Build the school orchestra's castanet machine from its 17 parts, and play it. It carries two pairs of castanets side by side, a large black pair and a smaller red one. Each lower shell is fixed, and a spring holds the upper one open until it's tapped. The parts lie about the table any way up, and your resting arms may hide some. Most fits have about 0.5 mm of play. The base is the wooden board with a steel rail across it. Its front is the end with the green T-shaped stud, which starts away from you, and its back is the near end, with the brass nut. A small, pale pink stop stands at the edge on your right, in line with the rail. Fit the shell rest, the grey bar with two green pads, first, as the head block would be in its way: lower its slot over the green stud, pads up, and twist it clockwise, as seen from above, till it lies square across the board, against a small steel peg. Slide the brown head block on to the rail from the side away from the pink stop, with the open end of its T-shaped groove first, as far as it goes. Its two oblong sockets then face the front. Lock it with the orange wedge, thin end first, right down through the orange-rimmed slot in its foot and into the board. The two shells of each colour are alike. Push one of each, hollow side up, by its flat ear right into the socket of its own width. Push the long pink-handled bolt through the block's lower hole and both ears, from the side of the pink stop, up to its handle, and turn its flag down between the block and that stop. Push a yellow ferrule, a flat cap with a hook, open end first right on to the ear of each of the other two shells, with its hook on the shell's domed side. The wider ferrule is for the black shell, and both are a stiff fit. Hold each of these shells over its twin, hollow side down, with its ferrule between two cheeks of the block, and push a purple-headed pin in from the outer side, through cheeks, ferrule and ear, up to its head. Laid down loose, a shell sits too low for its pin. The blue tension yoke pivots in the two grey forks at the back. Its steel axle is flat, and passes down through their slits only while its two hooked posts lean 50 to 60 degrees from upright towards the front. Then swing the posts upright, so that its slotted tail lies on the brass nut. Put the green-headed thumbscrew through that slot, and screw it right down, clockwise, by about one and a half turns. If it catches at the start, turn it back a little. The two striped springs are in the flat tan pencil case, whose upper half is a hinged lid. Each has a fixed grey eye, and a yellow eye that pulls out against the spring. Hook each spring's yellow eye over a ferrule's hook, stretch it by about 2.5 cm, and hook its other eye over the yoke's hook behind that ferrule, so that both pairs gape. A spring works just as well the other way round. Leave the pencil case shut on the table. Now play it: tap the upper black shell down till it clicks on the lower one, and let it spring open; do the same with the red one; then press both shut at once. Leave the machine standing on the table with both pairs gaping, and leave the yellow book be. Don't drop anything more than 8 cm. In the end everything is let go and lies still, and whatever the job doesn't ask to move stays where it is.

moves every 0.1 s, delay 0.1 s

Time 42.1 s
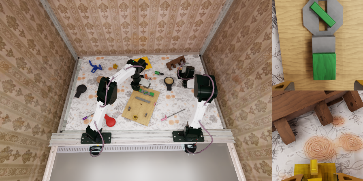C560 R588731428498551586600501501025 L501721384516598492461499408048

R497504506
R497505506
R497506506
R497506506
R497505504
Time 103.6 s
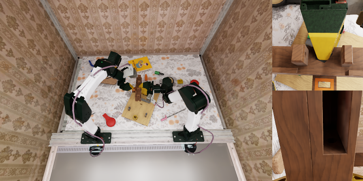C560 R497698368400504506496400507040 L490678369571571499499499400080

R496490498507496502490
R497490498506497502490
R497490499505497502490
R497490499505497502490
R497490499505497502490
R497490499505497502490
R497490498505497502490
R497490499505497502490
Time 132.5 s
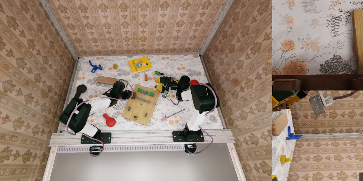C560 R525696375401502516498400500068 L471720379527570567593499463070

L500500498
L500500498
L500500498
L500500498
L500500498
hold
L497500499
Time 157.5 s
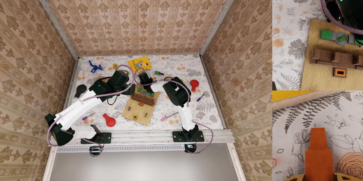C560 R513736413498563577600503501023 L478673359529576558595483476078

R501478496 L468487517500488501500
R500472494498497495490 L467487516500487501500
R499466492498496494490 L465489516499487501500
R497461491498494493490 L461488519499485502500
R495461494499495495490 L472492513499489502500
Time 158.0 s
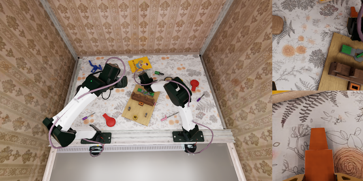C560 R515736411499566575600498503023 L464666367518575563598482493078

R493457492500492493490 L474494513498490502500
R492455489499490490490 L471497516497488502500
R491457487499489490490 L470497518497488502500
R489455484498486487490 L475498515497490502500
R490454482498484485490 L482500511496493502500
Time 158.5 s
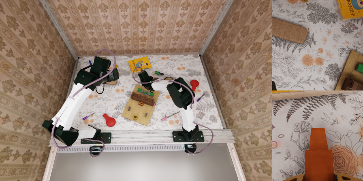C560 R515730408501569572598486512023 L452661373508574567598481509078

R492455479497483482490 L489503507496495502500
R492454478496482481490 L494505504497497502500
R493456477496481480490 L498507502497499502500
R495457476496481480490 L498507502497499502500
R497459475496481479490 L499507502497499501500
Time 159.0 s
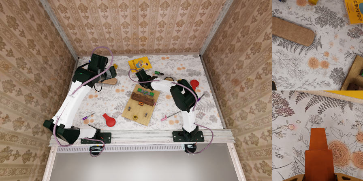C560 R512722402501573568588468534023 L449659374505575566597482514078

R498460475496481479490 L499507503
R498460475497480480490 L499506503
R499460475497480480490 L499506503
R500461475497481480490 L499506503
R499460476497481480490 L499506503
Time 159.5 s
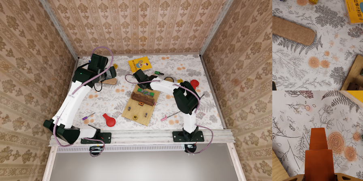C560 R510716395502578563567452557023 L449659374504575566597482514078

R500461475497480479490 L499506503
R502462474497480479490 L499505503
R503463474498480479490 L500503501
R504463474498481480490
R504464474498481480490
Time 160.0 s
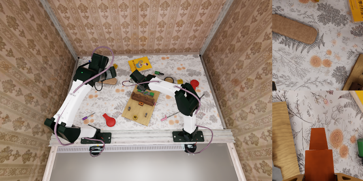C560 R508711388505581558538444574023 L448661375503576564597483515078

R504464475498481480490
R505465475498480480490
R506466474498480480490
R507467474497480480490
R507467474497480480490
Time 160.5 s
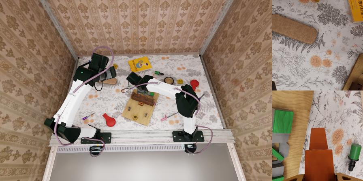C560 R506708380509583555505444583023 L448661375503576564597483515078

R506468474498480480490
R507470474497479479490
R508472474497479479490
R509472475497479479490
R509475475497480479490
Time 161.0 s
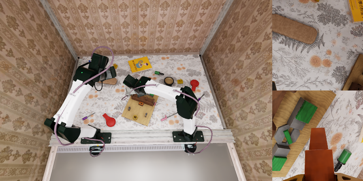C560 R503705373512584554472451583023 L448661375503576564597483515078

R509476474497479479490
R509477474496479479490
R509479475496479478490
R510480476496479478490
R510483476496479478490
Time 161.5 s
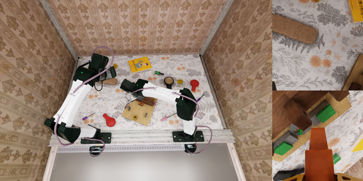C560 R502703366515584553442464573023 L448661375503576564597483515078

R511488475495479477490
R511489475495479477490
R510493477496480477490
R510497480496481478490
R511502484497485480490
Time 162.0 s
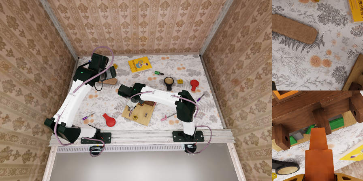C560 R500703359518583553420481557023 L448661375503576564597483515078

R512506488498489483490
R514507490499492485490
R515504492500495487490
R512503493501496489490
R510503494501497491490
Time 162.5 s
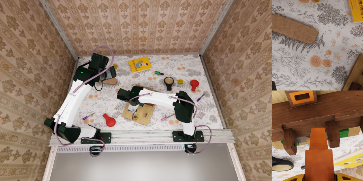C560 R500706356521582553413491548023 L448661375503576564597483515078

R509505494501497491490
R508506495502497492490
R508505495502497492490
R508502496502498493490
R508498496501498493490
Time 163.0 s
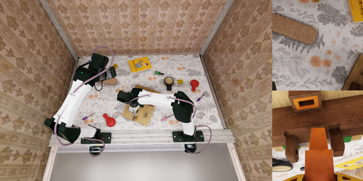C560 R501709356522581554412493546023 L448661375503576564597483515078

R508497496501498494490
R509496496501498494490
R509496496501499494490
R510496495501499493490
R510496495501499493490
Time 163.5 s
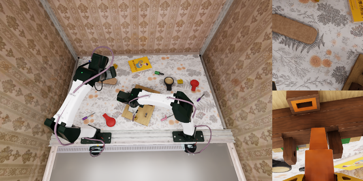C560 R500710356522581554411493546023 L448661375503576564597483515078

R510495495501499493490
R510496495501499493490
R510496495501499493490
R510496495501499493490
R510496495501499494490
R510496495501499494490
R510496495500499494490
R510496496500499494490
R509502495501498493490
R509506495501498493490
R508509495501497492490
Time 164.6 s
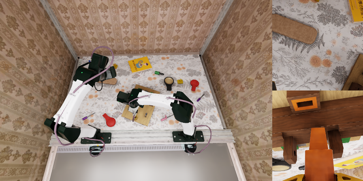C560 R500710356522580555411494545023 L448661375503576564597483515078

R506509497501497493490
R504508498502497494490
R504507498502498495490
R504505497502498495490
R504504497501498495490
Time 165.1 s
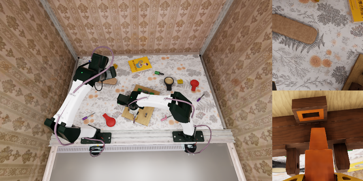C560 R501714355524579556410496543023 L448661375503576564597483515078

R505504497501498495490
R506502497501498495490
R506501497501498495490
R506499497501498495490
R506498497501499495490
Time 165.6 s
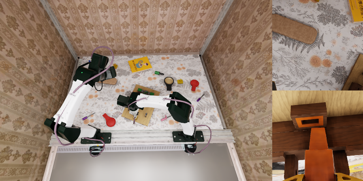C560 R500716355524579557409497542023 L448661375503576564597483515078

R506498497501499495490
R507498497500499495490
R506498497500499496490
R506497497500499496490
R506497497500499496490
R507497497500499496490
R507497497500499496490
R507497497500499496490
R507497497500499496490
R507497497500499496490
R506497497500499496490
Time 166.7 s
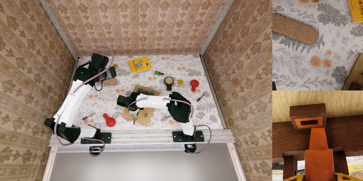C560 R500716355524578557409497542023 L448661375503576564597483515078

R506497497500500496490
R506497497500500497490
R506497498500500497490
R506497498500500497490
R506498498500500497490
R506498498500500497490
R506498497500500497490
R505497498
R505497497
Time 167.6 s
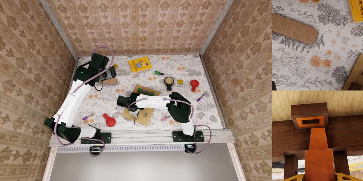C560 R500716355524578558409498541023 L448661375503576564597483515078

R505497498
R505497498
R505498498
R506498498
R505498498
R505498498
R505497498
R505497498
R505497498
R505497498
R505497498
R505497498
R504498498
R502498499
R501498499
R501498500
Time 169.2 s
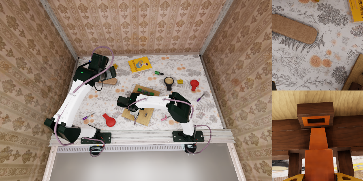C560 R501716355526577558409500541023 L448661375503576564597483515078

R501498500
R501498500
R501498500
R501499500
R501501500501499499490
R500502500502498498490
R500504500502498498490
R499504500
R498505501
R498505501
R497505501
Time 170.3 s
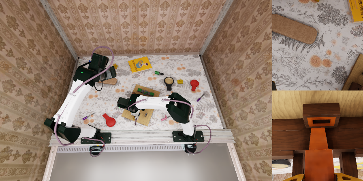C560 R502717354527576559408502540023 L448661375503576564597483515078

R496506502
R495506502
R495506502
R495507502
R494507502
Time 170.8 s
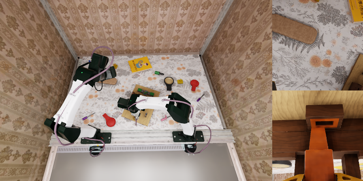C560 R503717354528575559408503540023 L448661375503576564597483515078

R494507502
R494508502
R494508502
R494508502
R494508502
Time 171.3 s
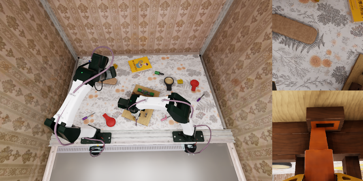C560 R503718354528575559408503540023 L448661375503576564597483515078

R494508502
R495507502
R494507502
R494506502
R494506502
R494506502
R494506502
R494506502
R495505502
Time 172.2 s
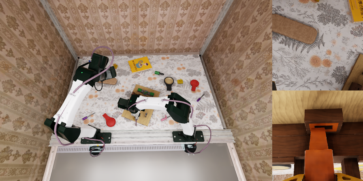C560 R503719354528575560408502540023 L448661375503576564597483515078

R496504501
R497504501
R498504500
R499502500
hold
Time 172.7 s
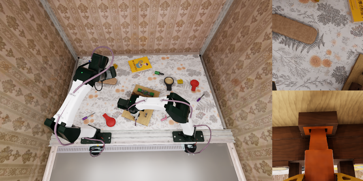C560 R502719355527575561408501539023 L448661375503576564597483515078

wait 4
R500504500499500500508
R500506499
R500509499
R501510499
R501510500
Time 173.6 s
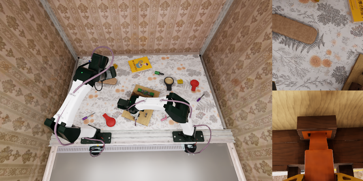C560 R501721355527575561408501539024 L448661375503576564597483515078

R500508500
R499507500
R500507500
R500507500
R500506500
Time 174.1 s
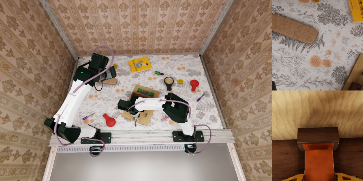C560 R501724355527575561408501539024 L448661375503576564597483515078

R500506500
R500504500
R500503500
R500503500
R501503500
R500503500
R501504500
R501503500
R501503500
R501503500
R500503500
R501504500
R500503500
R501503500
R500502500
R500500500
R500500500500500500526
R500500500500500500526
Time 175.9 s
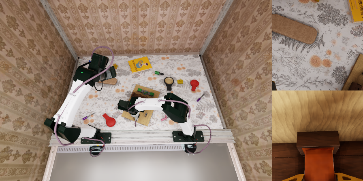C560 R501724355527575561408501539029 L448661375503576564597483515078

R500500500500500500514
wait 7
R500498499
R500497498
R498490492
R496483487
R497474485499503501500
R499465486499507503500
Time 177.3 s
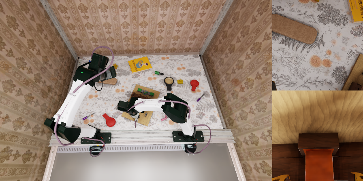C560 R501724353526575561407502538049 L448661375503576564597483515078

R508464496498513506540
R518466502497518508540
R526469508497522510524
R530467514497526513505
R530465517498527515500
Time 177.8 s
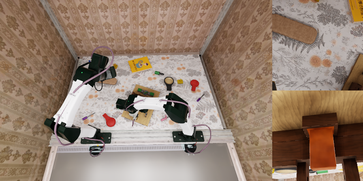C560 R503718353531577555414498551091 L448661375503576564597483515078

R527465516499527516500
R525466514500526516500
R525468513499526516500
R525469513500526516500
R525469513500527517500
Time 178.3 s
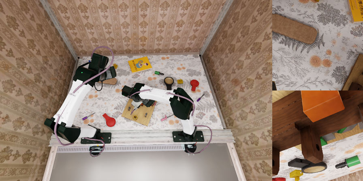C560 R513712362535583544435488575092 L448661375503576564597483515078

R525469513500527517500
R524469513501527517500
R524470513501527516500
R523470512501527516500
R523471512501527516500
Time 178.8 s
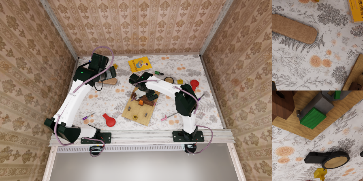C560 R522708371535588533464480591092 L448661375503576564597483515078

R523472512502527515500
R523474511502527515500
R522475511502527515500
R521476511502527515500
R521477512502527515500
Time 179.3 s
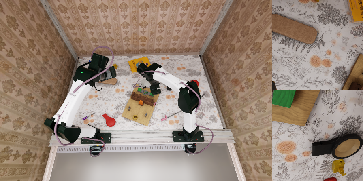C560 R532704379531592524498475597092 L448661375503576564597483515078

R521480512501528514500
R520483512501528514500
R520486512500528513500
R519491512499527513500
R519492513499527513500
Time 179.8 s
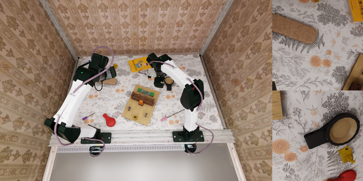C560 R541699387524595519532474591092 L448661375503576564597483515078

R519491513499528513500
R518491513500528513500
R518491513500528513500
R518493512500528513500
R517493514500528513500
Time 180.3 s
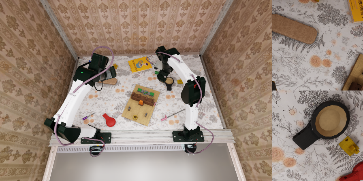C560 R550698395518597514562478575092 L448661375503576564597483515078

R517494514500528513500
R517495514501528513500
R515501511500525513500
R512507509499523512500
R506516507497519511500
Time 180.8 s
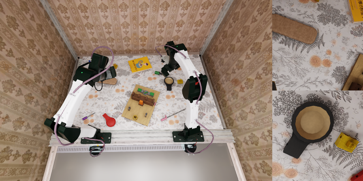C560 R559700402511599510584485552092 L448661375503576564597483515078

R501521507497515510500
R497519507498511508500
R497518505499509507500
R497517505500508506500
R497515505500507506500
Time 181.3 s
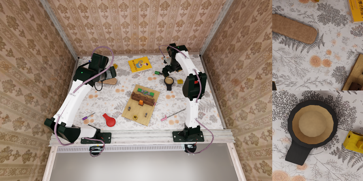C560 R561708402506600504591493541092 L448661375503576564597483515078

R498512506500506506500
R498510506500506505500
R498508505500505505500
R498508503500505505500
R498508503500505505500
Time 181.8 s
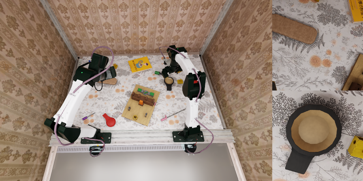C560 R561713403505600502592495538092 L448661375503576564597483515078

R498508503500505505500
R498505504500505504500
R498503503501505504500
R498502503501504504500
R498500503501504504500
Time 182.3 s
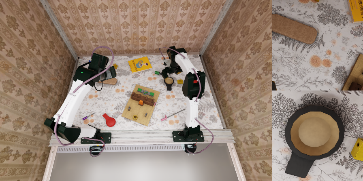C560 R561715403504600501593496537092 L448661375503576564597483515078

R498498503501504504500
R498498503501504504500
R498498503501504504500
R498498503501504504500
R498498503501504504500
R498498503501504504500
R499498503501503503500
R499498503501502502500
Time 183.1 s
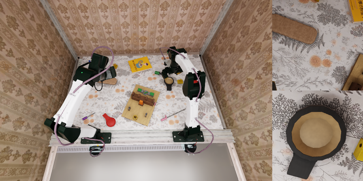C560 R561716403502600501594498535092 L448661375503576564597483515078

R498497503
R498498503
R499497503
R499497503
R499497503
R499501503
R499505504
R498517505500501501500
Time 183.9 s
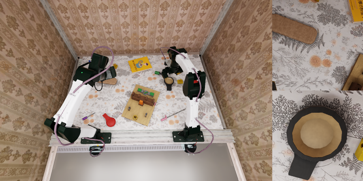C560 R561716403501600501594499534092 L448661375503576564597483515078

R498528504499502502500
R499536502497502502500
R499536502498502502500
R499527504
R499520505
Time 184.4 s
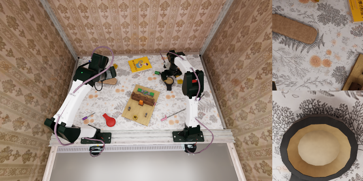C560 R561727404499600498595501532092 L448661375503576564597483515078

R499516505
R499515504
R499512501
R499511501
R500510500
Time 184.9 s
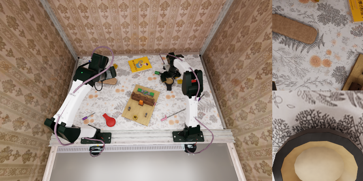C560 R560732405499600500595501532092 L448661375503576564597483515078

R500510500
R500511499
R500512499
R500510498
R500509498
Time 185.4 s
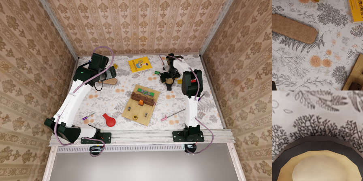C560 R560735405499600500595501532092 L448661375503576564597483515078

R500506499
R500505499
R500504498
R500503498
R500503498
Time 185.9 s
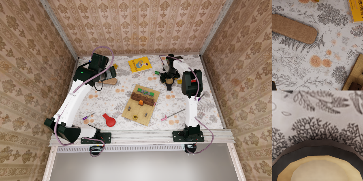C560 R560736405498600500595501532092 L448661375503576564597483515078

R500503498
R500503497
R500503498
R500503498
R500503498
R500503498
R500503498
R500503498
R500502498
R500502498
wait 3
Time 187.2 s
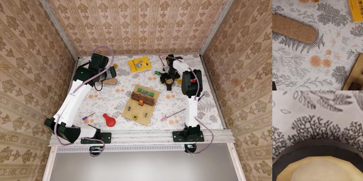C560 R560737405498600499595502532092 L448661375503576564597483515078

hold
R500500500500500500460
R500499500500500500460
R500499500500500500460
R500499500500500500460
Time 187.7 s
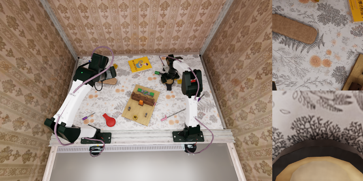C560 R560737405498600499595502532080 L448661375503576564597483515078

R500499500500500500460
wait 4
R500496500 L505504498502502501500
R500493500 L510508495503504502500
R498487499 L519517490506507503500
R497481499 L525518486509509503500
R496478499 L523513488511508502500
